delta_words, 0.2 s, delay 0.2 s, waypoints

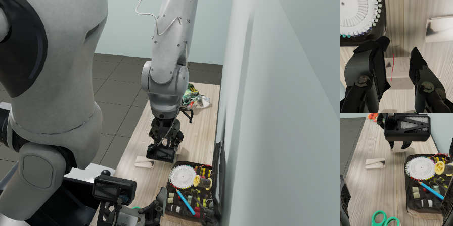R -59 470 350, 23 4 97, 97 0 -23, 99. L -13 560 546, 0 100 0, -97 0 23, 20. Camera 646, 0 61 79, 100 0 0

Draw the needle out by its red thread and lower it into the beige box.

R near 1 tipaway 0 open 1 L right 3 up 43 away 15 tipnear 10 ccw 1 tipleft 2 open 28
